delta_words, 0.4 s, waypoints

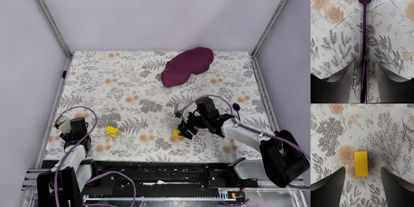R 115 896 392, -72 66 21, 29 2 96, 55. L -396 950 365, -62 64 45, 58 0 81, 34. Camera 969, -1 86 51, 100 1 0

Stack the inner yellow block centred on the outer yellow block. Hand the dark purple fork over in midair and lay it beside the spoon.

R left 6 down 46 near 4 ccw 2 open 1 L right 1 down 2 near 2 tipnear 1 open 2
